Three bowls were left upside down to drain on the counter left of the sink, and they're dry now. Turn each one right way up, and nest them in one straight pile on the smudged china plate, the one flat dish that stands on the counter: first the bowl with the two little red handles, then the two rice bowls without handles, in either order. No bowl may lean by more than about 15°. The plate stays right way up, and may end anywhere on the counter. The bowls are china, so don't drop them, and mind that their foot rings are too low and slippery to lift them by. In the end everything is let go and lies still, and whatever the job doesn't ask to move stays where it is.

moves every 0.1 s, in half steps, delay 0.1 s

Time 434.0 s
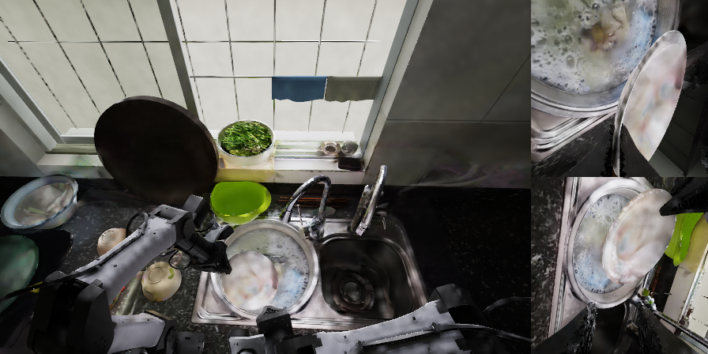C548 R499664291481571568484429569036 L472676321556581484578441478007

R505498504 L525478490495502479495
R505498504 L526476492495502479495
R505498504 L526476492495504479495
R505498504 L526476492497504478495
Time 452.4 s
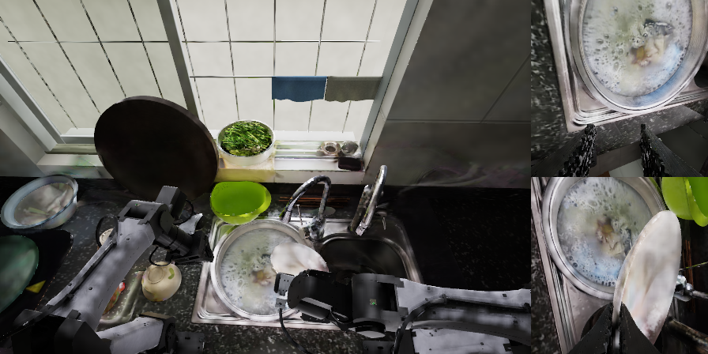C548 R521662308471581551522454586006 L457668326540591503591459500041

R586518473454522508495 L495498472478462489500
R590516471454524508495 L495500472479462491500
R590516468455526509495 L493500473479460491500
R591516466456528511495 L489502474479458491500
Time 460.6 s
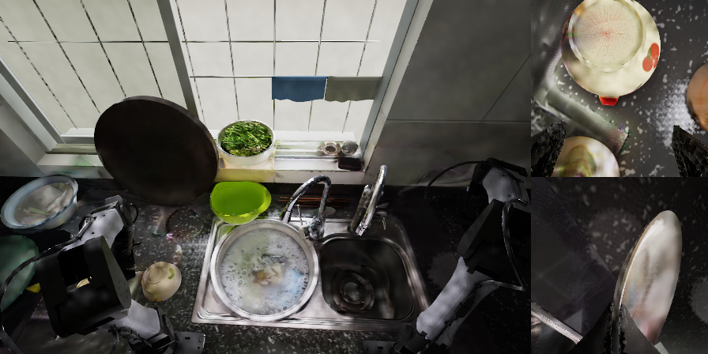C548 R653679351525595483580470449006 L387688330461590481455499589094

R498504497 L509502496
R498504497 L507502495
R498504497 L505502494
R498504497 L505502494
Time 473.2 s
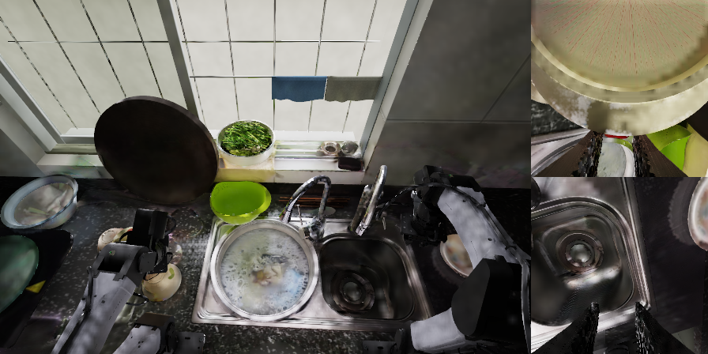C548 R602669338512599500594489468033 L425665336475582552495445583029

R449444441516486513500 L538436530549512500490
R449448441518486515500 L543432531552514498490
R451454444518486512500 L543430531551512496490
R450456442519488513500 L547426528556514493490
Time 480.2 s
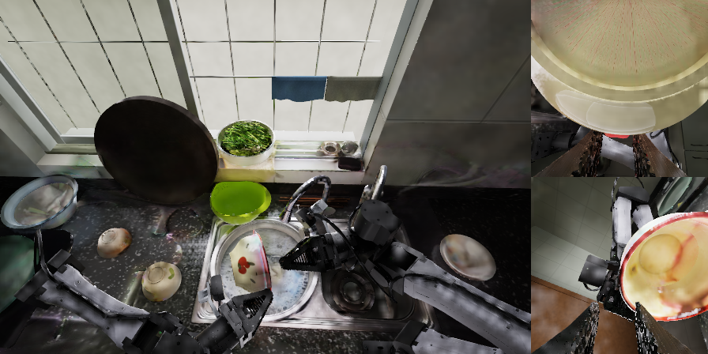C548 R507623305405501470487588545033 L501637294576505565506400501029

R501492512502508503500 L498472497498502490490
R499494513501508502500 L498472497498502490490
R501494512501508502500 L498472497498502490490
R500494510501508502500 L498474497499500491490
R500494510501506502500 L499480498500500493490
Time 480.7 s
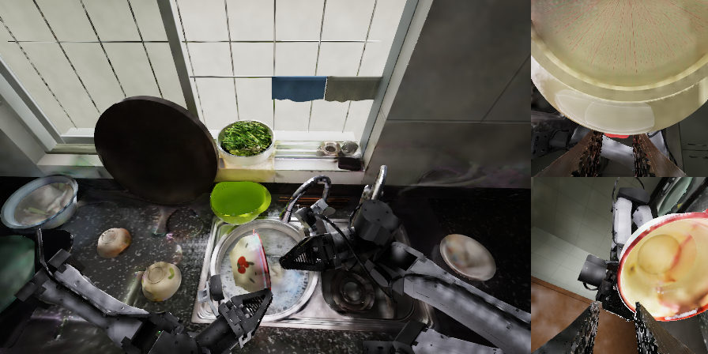C548 R507623305404501471487588545033 L500636294576504564504400501029

R500494510501506502500 L500484500
R500494510501506502500 L498488501
R500494510501506502500 L498490501
R500494510501506502500 L498492501
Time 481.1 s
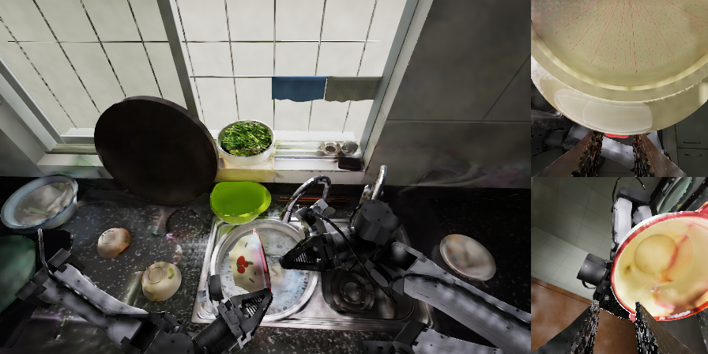C548 R507623305404501471487588545033 L500634293577502564502400501029

R500494510501506502500 L500492503
R500494510503506500500 L500492503
R500494507 L500494503
R501494504 L500494503
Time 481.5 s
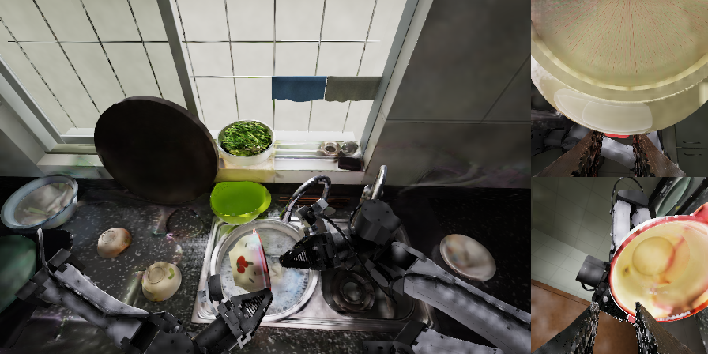C548 R507623306404501472488588546033 L500634293577502564502400501029

L500494503
L500494503
L500494503
L500494503
L500494503
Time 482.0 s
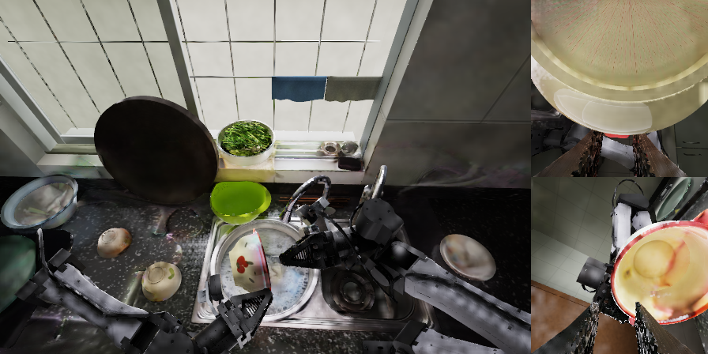C548 R507622306404501473488588546033 L500634293577502564502400501029

R500504500 L500494503
R500504500 L498494501
L498496501
hold
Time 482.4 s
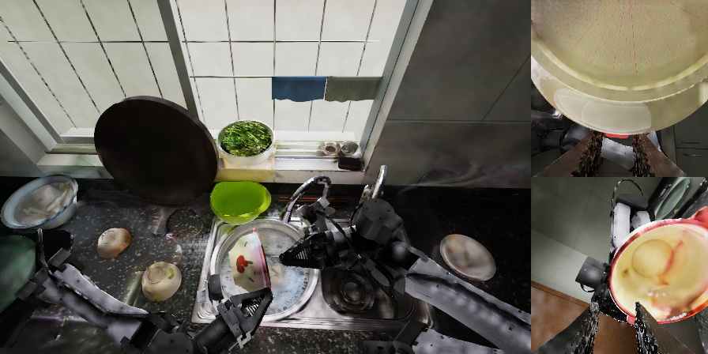C548 R507622307404501473489588546033 L500634293577502564501400501029

hold
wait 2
R477488499501500502500 L500502500500500503490
R458478500502500503500 L501506502
R458480503 L501506502
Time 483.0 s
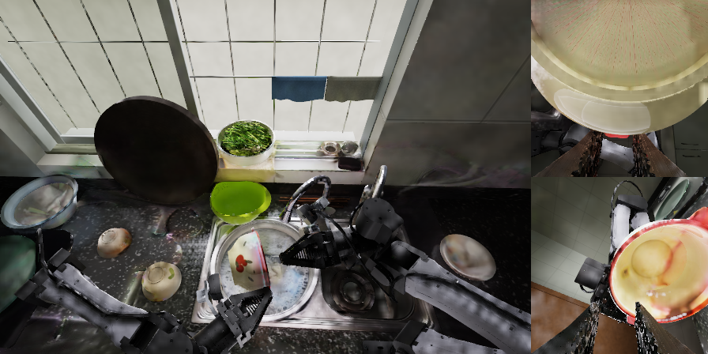C548 R506621307403501474488587548033 L500633293576501565501400501029

R454490501500500503500 L500512500
R454498501 L500512500
R459496497501500504500 L501512502
R461492496 L501512502
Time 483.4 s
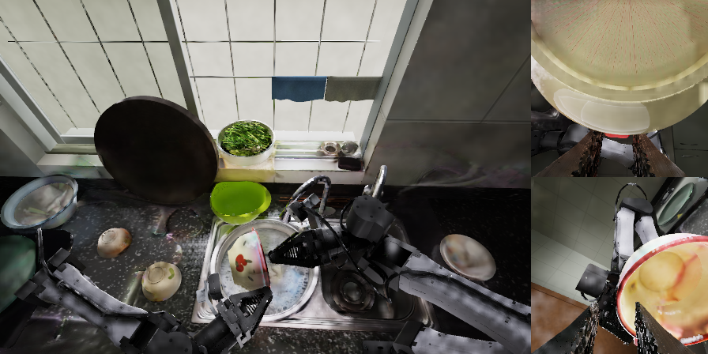C548 R501618306403500474487587548033 L500633293576501565500400501029

R464496498 L500512500
R466496497 L500512500
R469498497 L501512502
R473498497 L501512502
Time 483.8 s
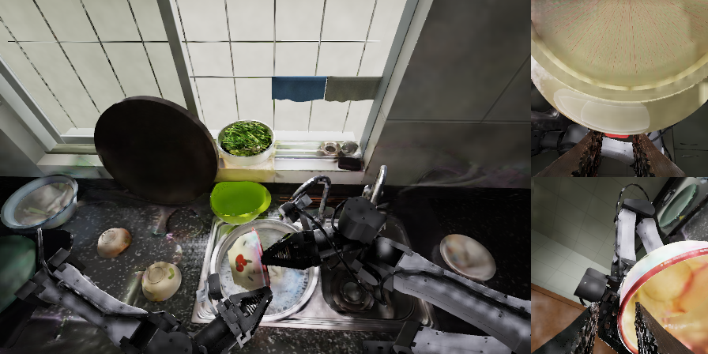C548 R497618305403500474487586549033 L500633293576501565500400501029

R480504497498498501500 L500512500
R488510496497496500500 L502512499
R492516496495496496500 L500512500
R492516496495496496500 L501512502
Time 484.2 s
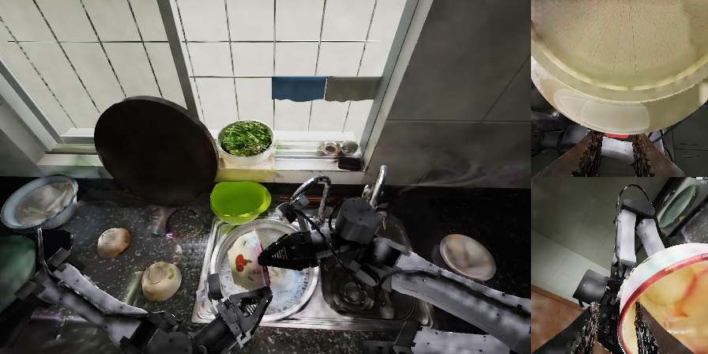C548 R496618305403500475487586549033 L500633293576501565500400501029

R491514494495494496500 L501512502
R491516494495494496500 L500512500
R492514496495496496500 L502512499
R492514496495496496500 L501512502
R491514494495494496500 L501512502
R491516494495494496500 L500512500
R492516496495496496500 L502512499
R492514496495496496500 L501512502
R491516494495496496500 L501512502
R492516496495496496500 L500512500
R492516496495496496500 L500512500
R492516496495496496500 L501512502
R487520492495494496500 L501512502
R480524489495496496500 L500512500
R481522491496496498467 L502512499
R485518493496496498467 L501512502
R490512497498498501488 L501514502
R493508493500496503491 L502512499
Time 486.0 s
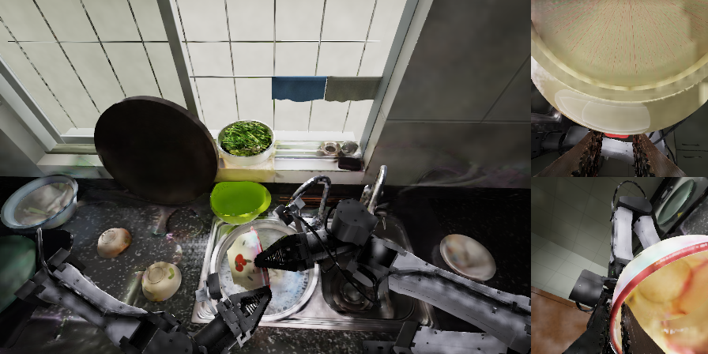C548 R494619305403501475489588547010 L500633294576502565502400500029

R493508493500496503491 L503512498
R493508493501496502491 L503512498
R493508493 L503512498
R493508493 L503510498
R493508493 L503512498500504503529
R493508493 L503512498500504503529
R494508492 L503512498498504501524
R499498496503498505492 L503514498
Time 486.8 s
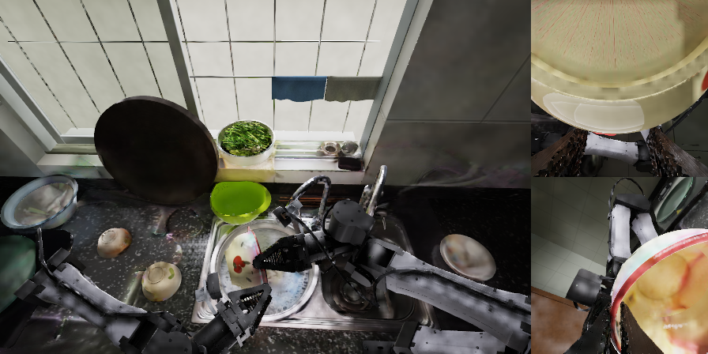C548 R493621304404503474490589545009 L500632294576501565501400500056

R502490496505498507492 L503516498
R502490496505498507492 L503516498
R502490496505498507492 L503516498
R529484492511498509492 L484536487502502510500
R555478491516496513492 L464556474505504518500
R572476488520496515492 L451568468508504521500
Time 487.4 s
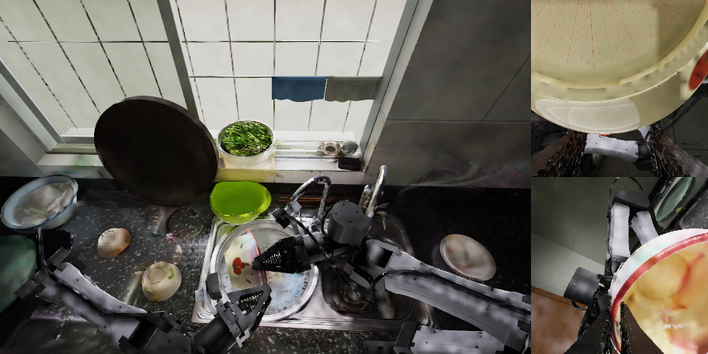C548 R494622304404503473490589545009 L499632292577501564502400500056

R582488484519502506492 L455584495515502531500
R583502476517508496492 L465598520522502541500
R580520471512510486492 L473600528525504546500
R579542474506512477492 L480596531523506547500
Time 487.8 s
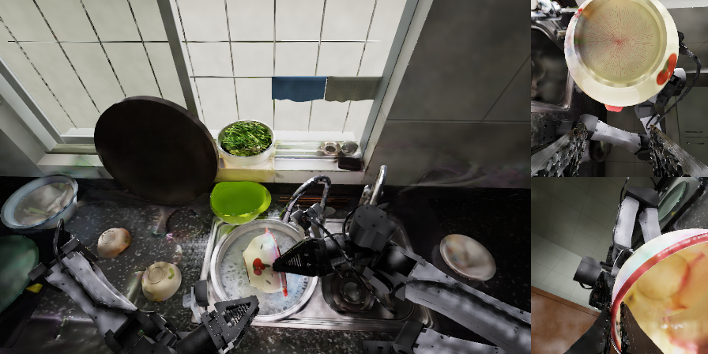C548 R505623303403504477492586550009 L493635290580504560506400498056

R576562479499512471492 L487596526522510553500
R573570478497512471492 L492598523524512554500
R574574480497514468492 L491588521521514554507
R576574479497516468492 L489574520517514552507
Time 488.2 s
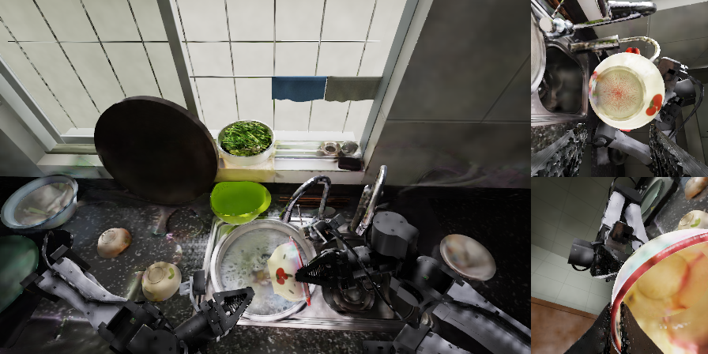C548 R515629300402516485506586551009 L490640295580510560519402491057

R573568483499516471492 L489566520514514548500
R578562486505520469492 L485566520512516552519
R585556489509524467492 L478568525512516555519
R587558495511526463492 L473574524511516561523
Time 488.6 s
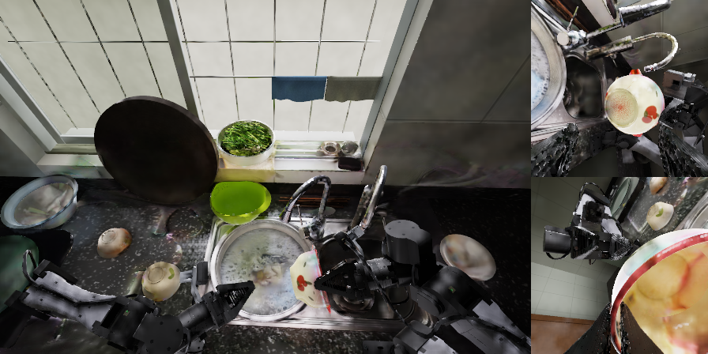C548 R526639300405530497525583549009 L489645301578519559535408484076

R585554496510524461492 L469580519509518565514
R561530489509514471492 L476572507505516553507
R558526496508510473492 L472576505502516555500
R560524502507512471492 L469580507499516557500
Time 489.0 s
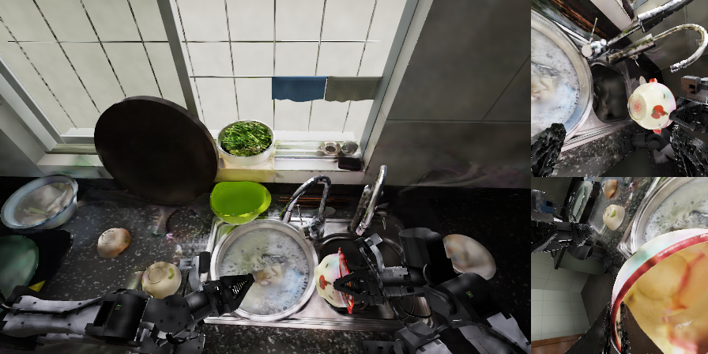C548 R538649303413548513548575545009 L485650305574533558553418478094

R551512503506510477492 L470568509498510550500
R555510505506508474492 L466568507496512549500
R561512511505506469492 L463570504492514552500
R555506508503506473492 L463564506492510547500
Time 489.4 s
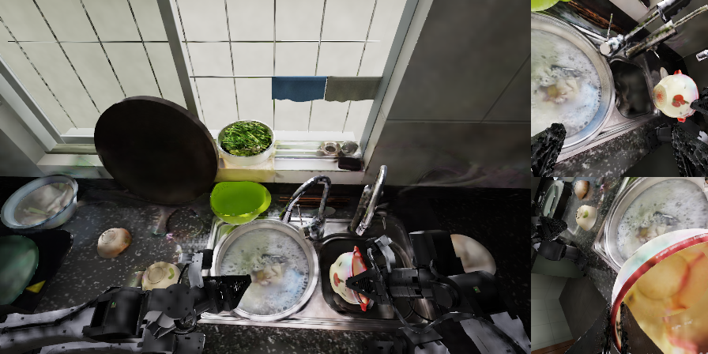C548 R548654307423560523564565542009 L481655309569545557567430474094

R557504509505504472492 L461562503489512547500
R562502508502502472492 L460564499487514548500
R561500511502504474492 L457560501487512544500
R565500513500500473492 L457560498484514543500
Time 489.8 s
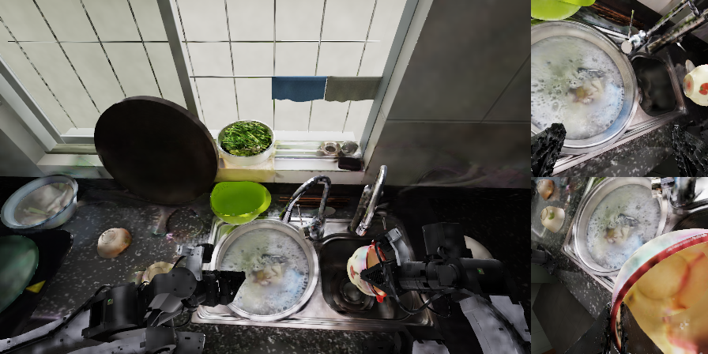C548 R559656313437572530577552537009 L476659312561556556578443473094

R567498512499498474492 L457558494483514541500
R571496514498498472492 L457556491481514543500
R572494515499498474492 L458554488480516541500
R570492517500496476492 L456552489478514538500
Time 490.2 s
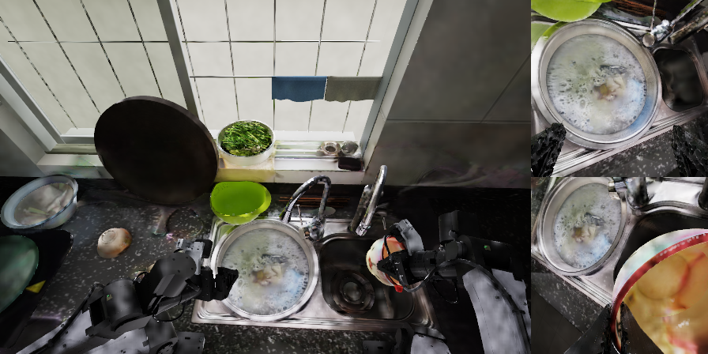C548 R571659319451581533586538534009 L470663315552567554585456472094

R571492518500496476492 L454550491476514536500
R553490509500494483492 L462544485479514529500
R555490508500494483492 L464542484478516528500
R563492510500496483492 L461542483475514527500
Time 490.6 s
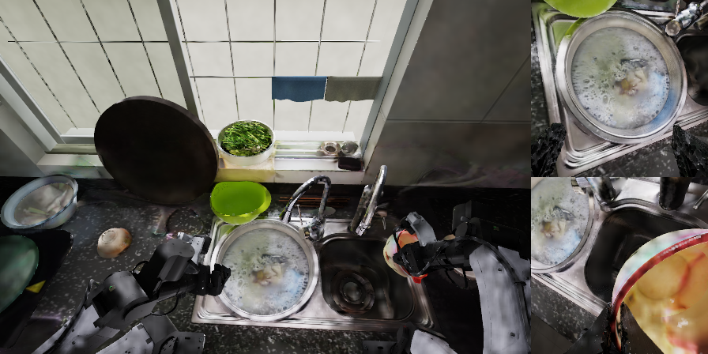C548 R583660324462587532590527533009 L464666318543575550590468471094

R576492518498498480492 L456542487473512528500
R562490512499496484492 L465540481474512523500
R564492511499496484492 L463540479473514521500
R570494509496496483492 L459538480472516522500
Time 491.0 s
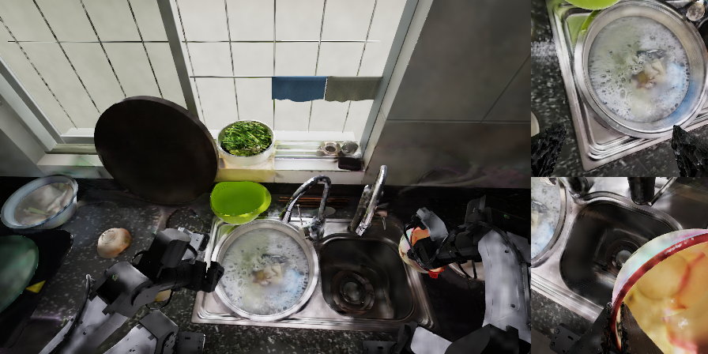C548 R594662327471591530593519532009 L459668320535582545592478469094

R580496510493496483492 L454538483470516523500
R566494507495496486492 L465536478471516518500
R567496504495494486492 L466536475472516515500
R570498502492494486492 L463536475472518515500
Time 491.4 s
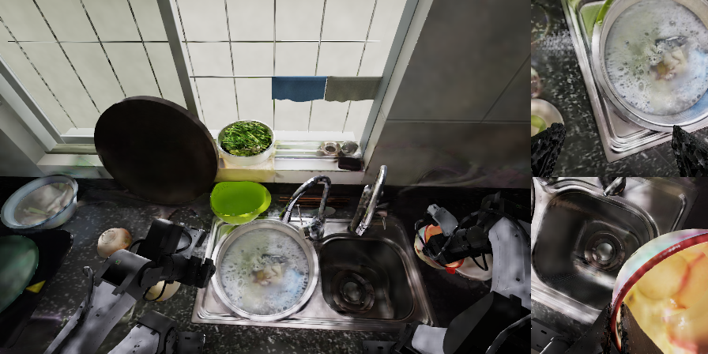C548 R606664330479594527594512533009 L452671322527588539593486466094

R581500504491494484492 L455536478470516516500
R567498502494496487492 L466534475469516512500
R567500497492494489492 L462536470469518512500
R570502495491494487492 L457536469466520511500
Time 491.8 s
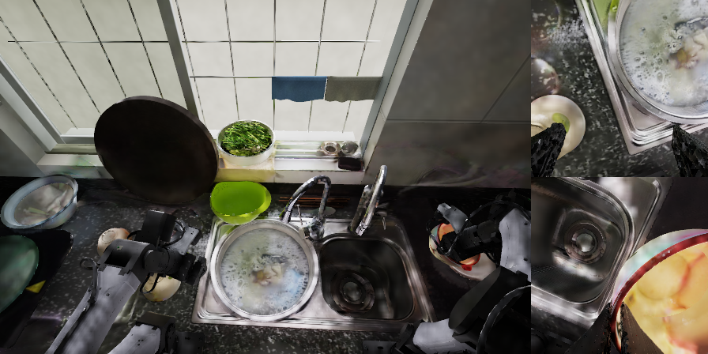C548 R618666332486596523594506534009 L445673325521592532592493461094

R583506496489494488492 L448540468465520513500
R563502492491496491492 L464532466467516509500
R563502492490494490492 L465532461469518507500
R566504493489492491492 L458532458467520509500
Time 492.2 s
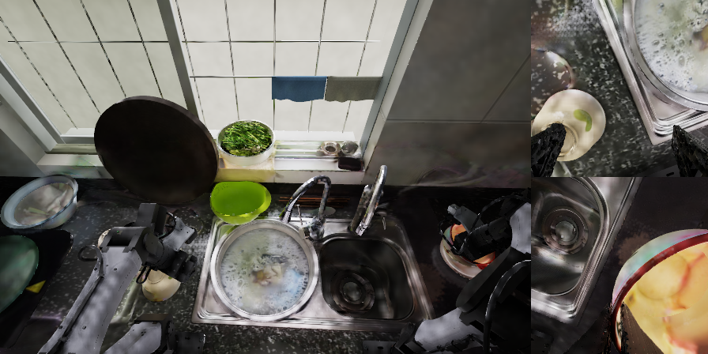C548 R630669333492598518593501536009 L437677326515596523589497454094

R577508492486492490492 L447536456464518511500
R585516492486492490492 L447540456464520511500
R585520489485490489492 L449538455464522508500
R584520490483488490492 L450536457464522508500
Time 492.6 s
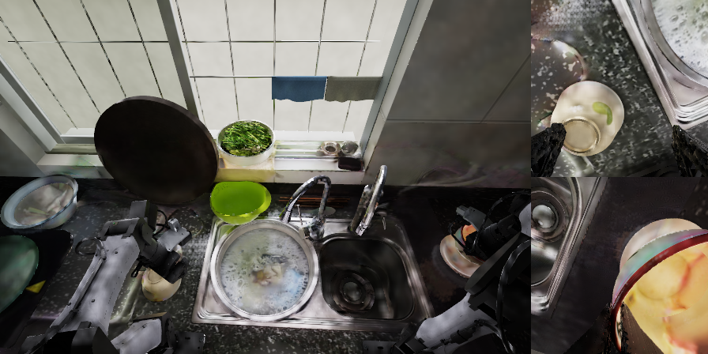C548 R642673334497599513592498540009 L429680327510598514584499446094

R564512490487490492492 L464528459469518505500
R560510487488490494492 L466528463472518505500
R553508485487492495492 L467528470475516506500
R553508485488492496492 L464530474475512506500
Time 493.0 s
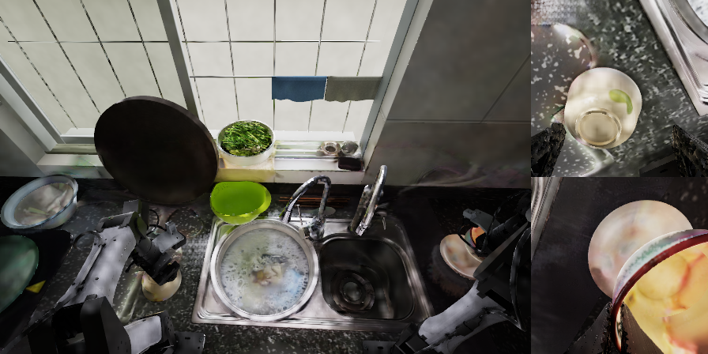C548 R653678335502600508589495545009 L421684326506600506578500438094

R537504484489496498492 L474524474478508503500
R529502482490496500492 L479520471478506501500
R525498483490498500492 L484518467480504499500
R523498484490498500492 L489520466479502498500
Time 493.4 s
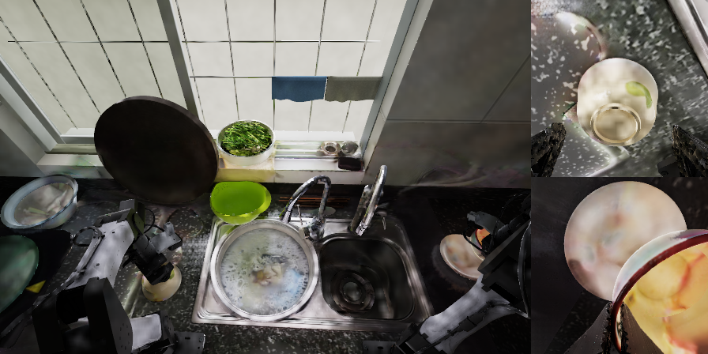C548 R659681336504600505587494549009 L416686327502600503574501432094

R509496479491500504492 L495516469482500498500
R496494473490500507492 L500512476486500498500
R488492469490502510492 L502508479490498497500
R483492468491502511492 L503506480490498497500
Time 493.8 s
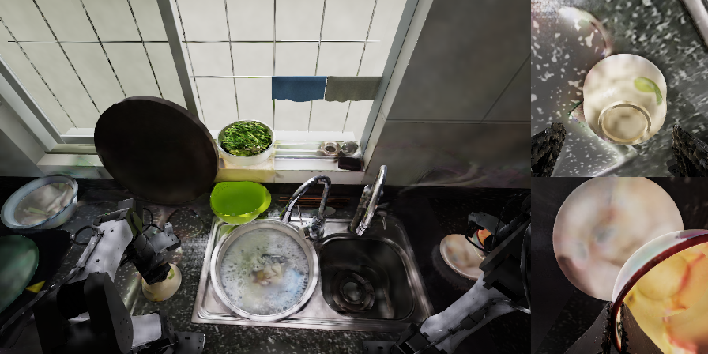C548 R661682336505600503586494551009 L414686328500600503571502430094

R479492466490502514492 L505506482492498496500
R477494464490504514492 L503506480492498496500
R477494464490504514492 L506506477489496495500
R476494466490504514492 L508508473489494495500
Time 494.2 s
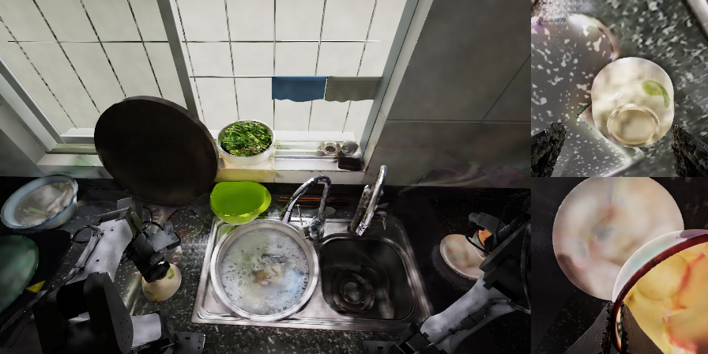C548 R661682336505600503586494551009 L413686330499600505569505428094

R474494467490504514492 L508508470487494495500
R474494467490504514492 L507508468487494495500
R474494467490504514492 L509508467487494495500
R474494467490504514492 L509508467487492495500
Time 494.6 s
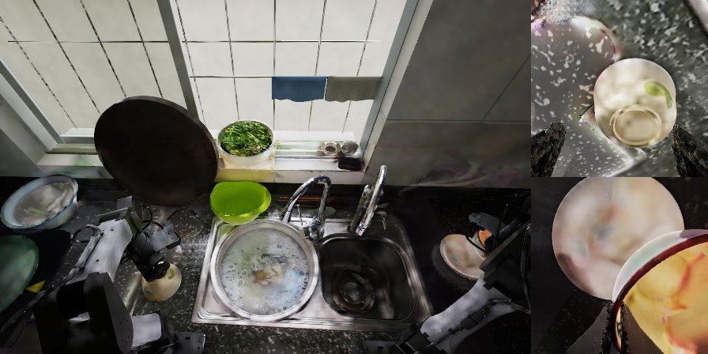C548 R661682335505600503586494551009 L413686330498600506569506428094

R474494467490504514492 L509508467487492495500
R477494470490502514492 L509508467485492493500
R477492477491502511492 L509508467485492493500
R480492485494500509492 L509508467485492493500
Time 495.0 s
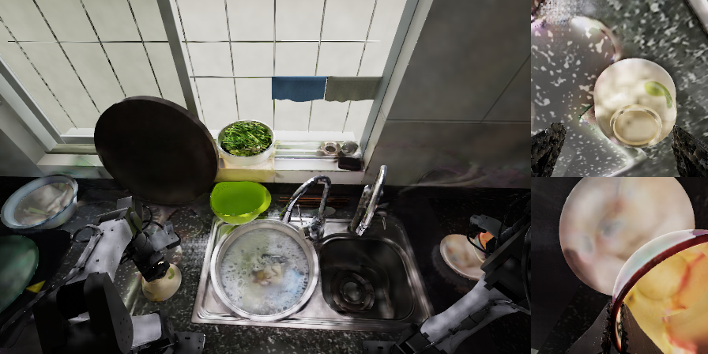C548 R660682333502600501587497550009 L413686330498600506569506428094

R484492492496500505492 L509510467485492493500
R488492494 L507510465485492493500
R488492494 L509510467487492495500
R488492494 L509510467487494495500
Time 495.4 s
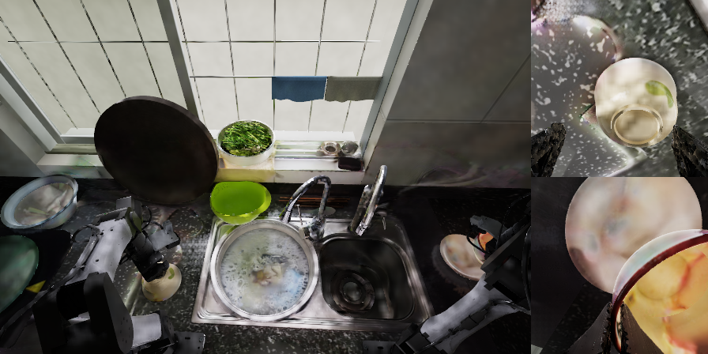C548 R660682332501600500587499550009 L413686330498600506569506428094

R488492494 L510510466487494495500
R488492494 L510510466485494496500
R488492494 L510510466487494495500
R492492496 L511510468487494495500
R496492498 L511510468485494493500
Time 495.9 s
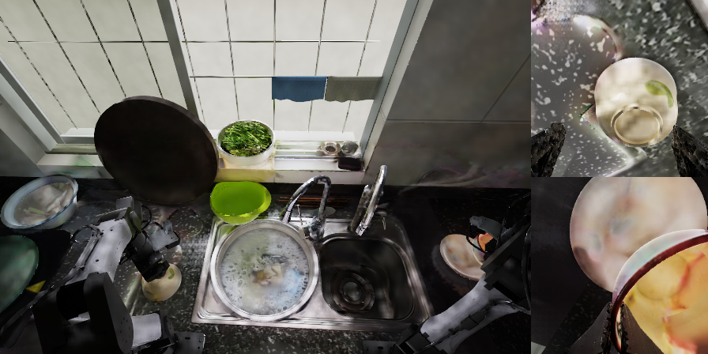C548 R659682331500600499587501550009 L413686330498600506569506428094

R497492500 L511510468485494493500
R498492501 L511510468487494495500
R498492501 L510510466487494495500
R498492501 L510510466487494495500
R498492501 L510510466487494495500
R498492501 L510510466485494496500
R498492501 L510510466487494495500
R498492501 L511510468487494495500
R500492500 L511510468485494493500
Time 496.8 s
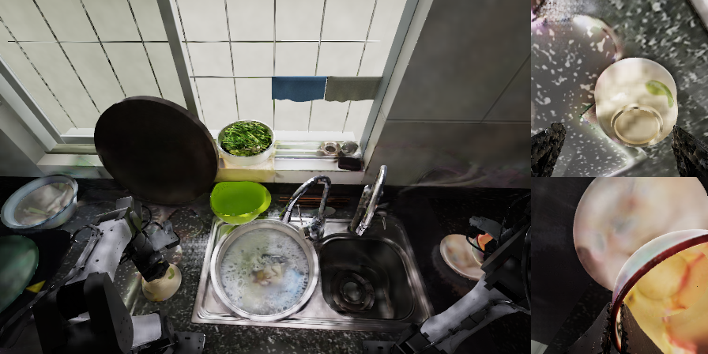C548 R658682331499600499587502550009 L413686330498600506569506428094

R501494502 L510510469487494495500
R501494502 L510510469487494495500
R501494502 L511510468487494495500
R486490512504500492492 L515532448481490491500
R471488521508502484492 L521554429476488487500
R469488519508502484492 L523556428476488487500
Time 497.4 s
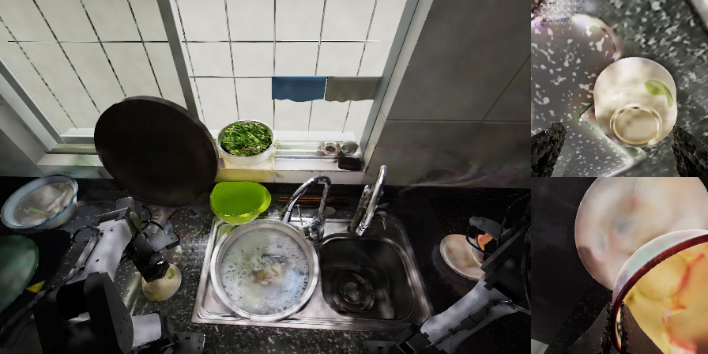C548 R657682331499600499587501550009 L413687329499600504570504428094

R461496525510502483492 L520552445480490489500
R465506530511504480492 L514546468487494492500
R474526523508506484492 L513550474488494494500
R488534521508506487492 L513556474488494494500
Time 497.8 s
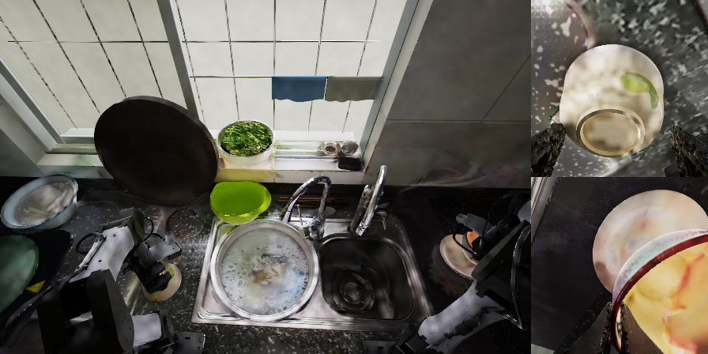C548 R649681333504600501585496552009 L414693324501600499571499429094

R507540517506508488492 L511542478491496494500
R515540514506508488492 L509526481492496496500
R514536512503506490492 L507520485493496497500
R511534512503504493492 L505518489496498498500
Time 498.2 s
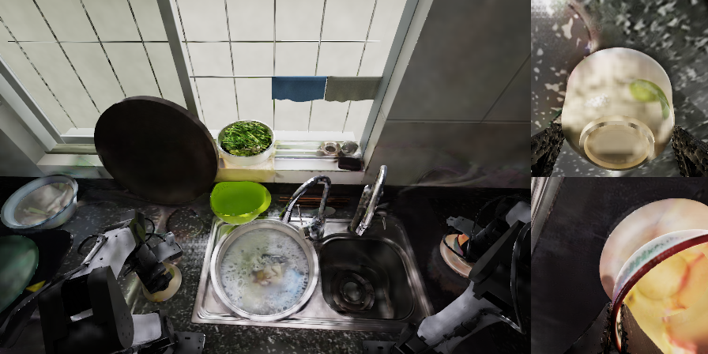C548 R647686334505600502586495550009 L414695324500600500571500430094

R511534512503502493492 L503516493
R509538509 L500514497499498498500
R501532504499502498492 L500514497
R495524503500502500492 L500514497
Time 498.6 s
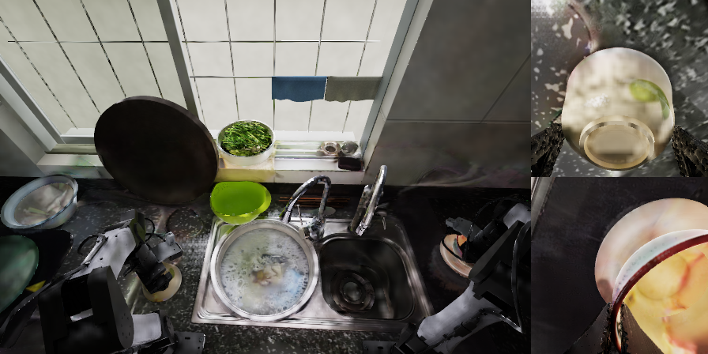C548 R647687334507600503586493550009 L414695324500600500571500430094

R493518505500502503492 L500514497
R493518505 L500514497
R495518503 L500514497
R496518505 L502512496
R496518505 L504512495
